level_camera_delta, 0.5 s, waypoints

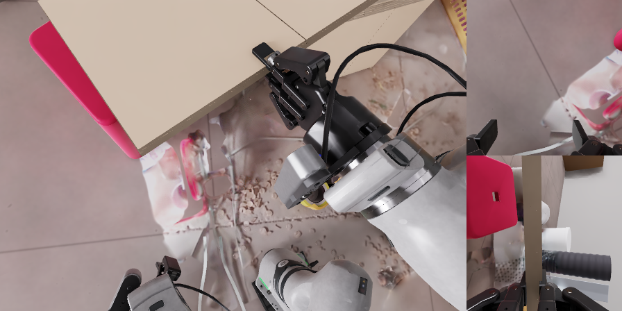R 94 320 160, -55 34 76, -19 -94 28, 16. L -75 621 -222, -27 96 5, 38 6 92, 89. Camera 921, 17 98 10, 99 -17 0

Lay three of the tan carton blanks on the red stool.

R365555505520490515484 L500500500500500500500
